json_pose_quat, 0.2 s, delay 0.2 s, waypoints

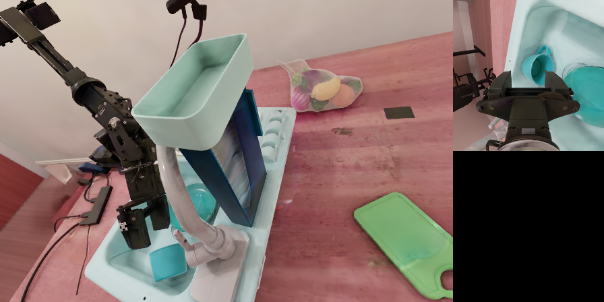R 231 -251 128, 15 -70 -70, -14 68 -72, 52. Camera 440 -325 378, -32 62 -72, 94 15 -29
{"arm": {"position": [0.231, -0.251, 0.128], "rotation": [0.042, -0.096, 0.916, -0.387], "gripper": 0.052}}

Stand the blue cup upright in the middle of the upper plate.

{"arm": {"position": [0.230, -0.256, 0.126], "rotation": [0.037, -0.090, 0.917, -0.388], "gripper": 0.053}}
